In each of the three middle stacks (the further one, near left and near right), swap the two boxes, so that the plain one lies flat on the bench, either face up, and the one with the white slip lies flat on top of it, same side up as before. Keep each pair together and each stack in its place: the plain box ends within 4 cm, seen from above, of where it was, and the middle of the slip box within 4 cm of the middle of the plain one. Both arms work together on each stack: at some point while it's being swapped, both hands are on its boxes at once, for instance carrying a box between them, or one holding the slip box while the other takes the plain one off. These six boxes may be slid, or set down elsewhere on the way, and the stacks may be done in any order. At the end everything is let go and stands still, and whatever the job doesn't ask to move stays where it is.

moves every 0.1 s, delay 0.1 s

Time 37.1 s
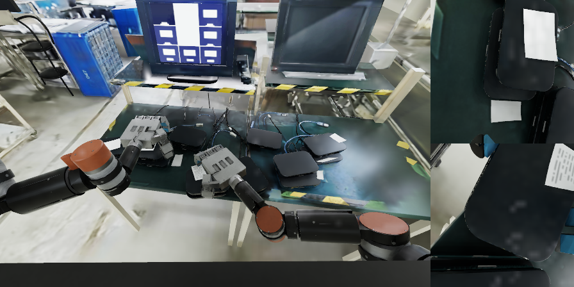C547 R491653343500600500497500400090e593614284 L445638376500600499452501588122e371596301 E500547

hold
hold
hold
R501500498500499500540
R502500496500499500540
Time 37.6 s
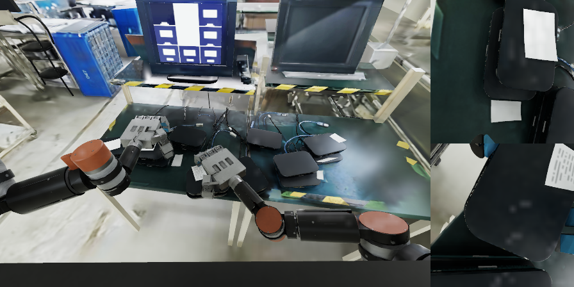C547 R491654343500600500497500400098e593614284 L445638376500600499452501588122e371596301 E500547

R502499496500500500518
R501498496
R501486497
R501474499
R509467513500503495500 L503499504500505500500
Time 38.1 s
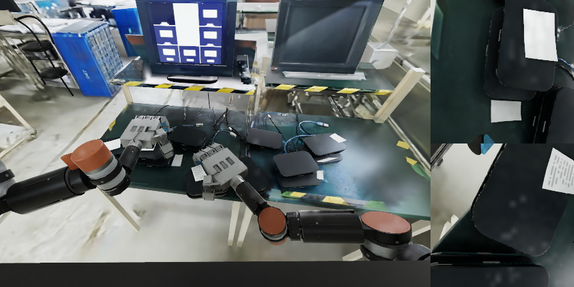C547 R492650341501600500498500400123e594613285 L445638376500600499452501588122e370595301 E500547

R518464525500507490500e493475521 L506498507500510500500
R526475536499510485500e487470521 L508498513501516500500
R534486547500512480500 L512498518501523500500
R527493539500510484500 L510498519500524500500
R519496529500507488500 L510498520500523500500e493484504
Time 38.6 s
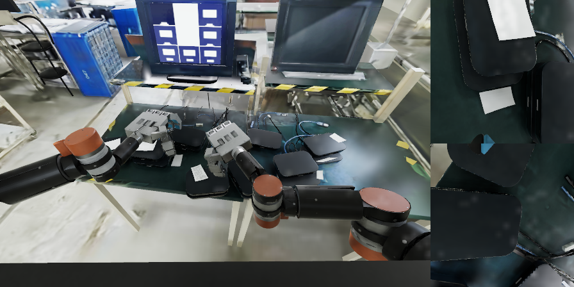C547 R506638359528596497481502402124e589602293 L451638381500600500482500598122e364589302 E500547

R510498514500503494500 L507499515501516500500e500491504
R501499503 L505499510500510500500
Re498505496 L502499505500505501500
Re498505496 L500498502e500502499
hold
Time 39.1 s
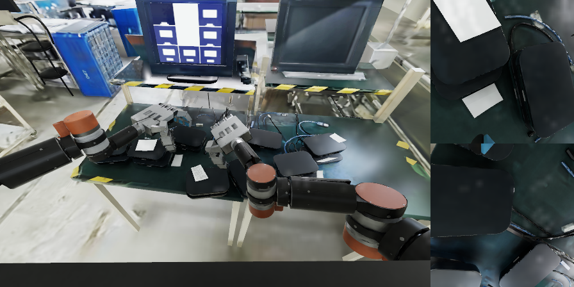C547 R510638365535593496477504403124e585598294 L454638387500600500505500600122e363583304 E500547

hold
hold
B503504500
B506508500
B509511500
B512514500
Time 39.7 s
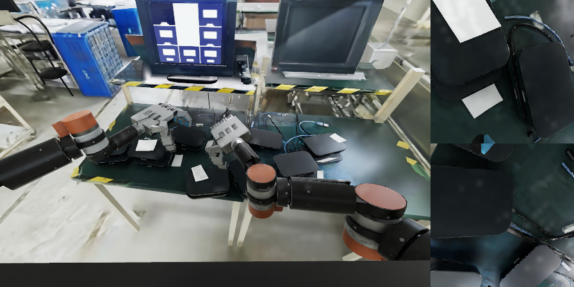C547 R510638365535593495477504403124e585599294 L454638387500600500504500600122e363584304 E500547

B513515500
B514515500
B514516500
B514516500
B514516500
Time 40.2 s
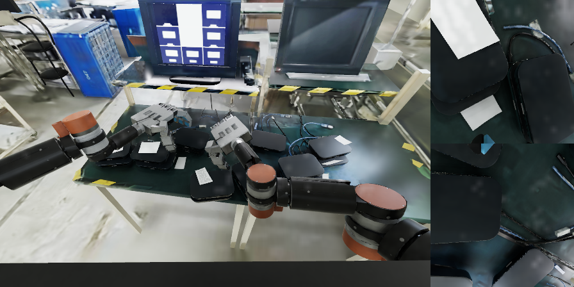C547 R510638365535593495477504403124e585599294 L454638387500600500504500600122e363584304 E500547

B514516500
B514515500
B514515500
B514515500
B514515500
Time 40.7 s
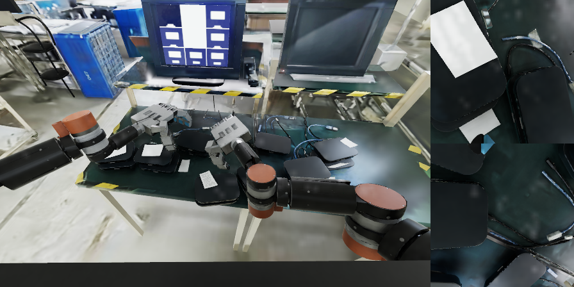C547 R510638365535593495477504403124e585599294 L454638387500600500504500600122e363584304 E500547

B514516500
B514516500
B514516500
B514516500
B514515500
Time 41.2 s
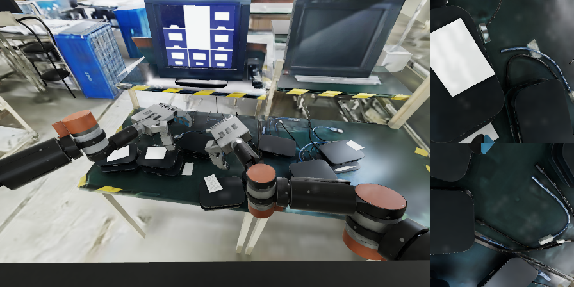C547 R510638365535593495477504403124e585599294 L454638387500600500504500600122e363584304 E500547

B514515500
B514515500
B514515500
B514516500
B514516500
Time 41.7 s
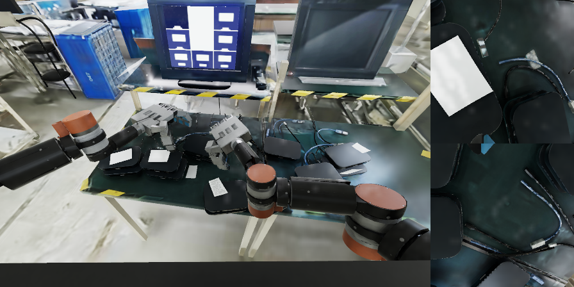C547 R510638365535593495477504403124e585599294 L454638387500600500504500600122e363584304 E500547

B514516500
B514516500
B514515500
B514515500
B514515500
